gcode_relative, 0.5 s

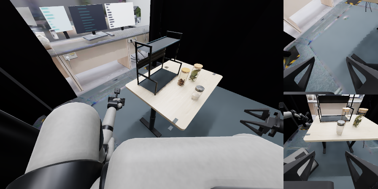R 297 -461 125, 70 61 -38, 66 -75 -1, 89. L 598 286 -77, 75 15 -65, 0 -98 -22, 89. Base. Camera 62 60 536, 70 1 -71, -1 -100 -2

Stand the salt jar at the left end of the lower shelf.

M100 (base) 24.4 -6.0 1.9
